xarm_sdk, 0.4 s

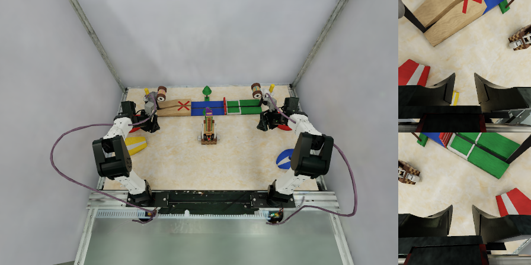R 383 -296 96, 51 49 -71, 53 -82 -19, 50. L 380 296 94, 50 -50 -71, -55 -81 19, 50. Camera -156 12 972, 49 4 -87, 1 -100 -4
right.set_servo_cartesian([383.0, -295.8, 95.7, -165.4, -42.8, 22.9])
right.set_gripper_position(470)
left.set_servo_cartesian([379.9, 295.8, 94.5, 165.0, -43.1, -23.6])
left.set_gripper_position(469)

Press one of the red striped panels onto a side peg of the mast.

right.set_servo_cartesian([394.2, -361.0, 124.1, -169.8, -35.0, 5.2])
right.set_gripper_position(462)
left.set_servo_cartesian([389.8, 364.3, 124.5, 169.3, -34.9, -5.7])
left.set_gripper_position(464)
